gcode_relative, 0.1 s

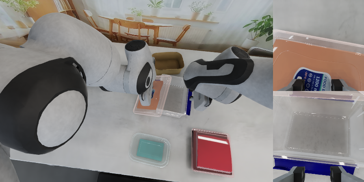R 549 -191 86, -1 26 -97, 100 4 0, 33. L 540 -6 73, -2 -25 -97, 100 0 -2, 34. Camera 137 2 768, 49 7 -87, 16 -99 1

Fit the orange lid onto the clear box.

T1 G91 G1 X-0.1 Y1.9 Z0.0 A0.0 B0.0 C0.0 S34.7
T2 G91 G1 X0.2 Y-2.2 Z0.1 A0.0 B0.0 C0.0 S35.0
